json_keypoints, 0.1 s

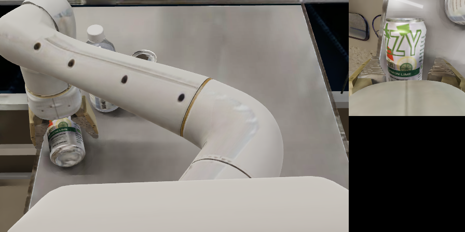R 545 195 31, 0 -1 -100, 23 -97 1, 95. Camera -5 12 756, 64 -3 -77, -4 -100 0
{"arm": {"points": [545.5, 195.7, 151.1, 532.2, 250.8, 30.7, 558.2, 139.1, 31.4]}}

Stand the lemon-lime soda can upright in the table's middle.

{"arm": {"points": [545.2, 195.7, 151.1, 536.4, 232.9, 31.0, 553.9, 157.5, 31.3]}}
